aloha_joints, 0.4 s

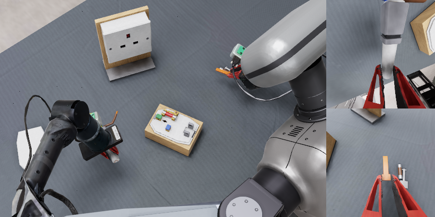R joints 1 126 -31 -86 -82 77, 352 -181 80, 67 23 -71, 34 -94 1, 14. L joints -33 128 -70 -8 80 -36, 375 274 127, -20 -22 -95, -31 -91 28, 19. Camera -28 461 1132, 36 -33 -87, -68 -73 0
[-0.570, 2.232, -1.224, -0.141, 1.394, -0.625, 0.20, 0.014, 2.203, -0.543, -1.497, -1.436, 1.346, 0.15]

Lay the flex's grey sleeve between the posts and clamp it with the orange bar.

[-0.564, 2.277, -1.178, -0.103, 1.400, -0.785, 0.00, 0.014, 2.203, -0.543, -1.497, -1.436, 1.346, 0.00]
